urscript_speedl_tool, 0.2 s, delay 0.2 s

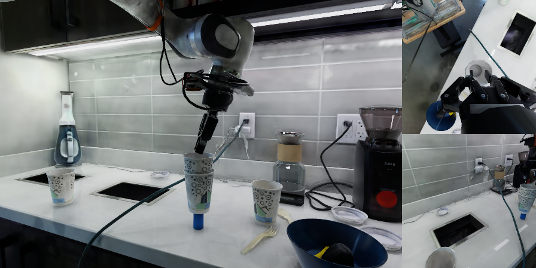R -4 101 606, -33 94 -5, -8 2 100, 36. Camera 327, 0 10 99, 100 0 0

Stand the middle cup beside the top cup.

speedl(in_tool([-0.004, 0.003, 0.026, 0.00, 0.00, 0.00]), a=5)
rq_move(141)
